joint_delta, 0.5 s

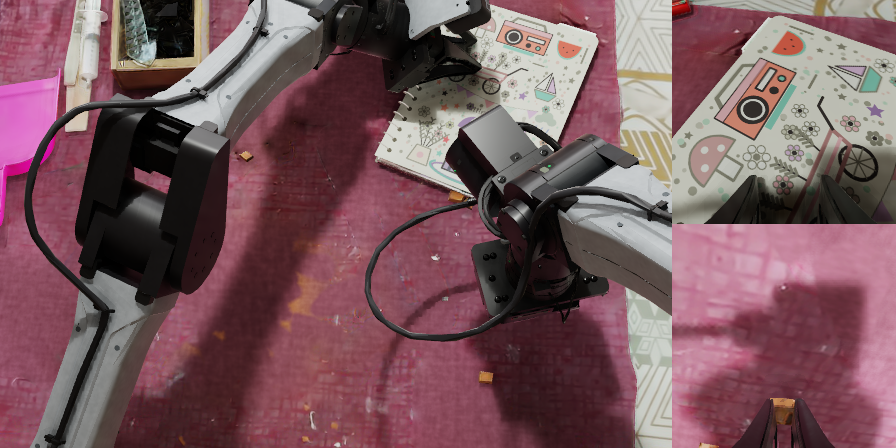R joints 34 99 63 -55 2 22, 243 -125 35, 0 -3 -100, 22 -98 3, 11. L joints -24 153 128 -29 44 45, 515 -75 24, 10 -81 -58, -99 -11 -1, 30. Camera 1 -2 840, 36 7 -93, 2 -100 -6

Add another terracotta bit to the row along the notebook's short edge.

R511550563498493255489 L501522498493479506499
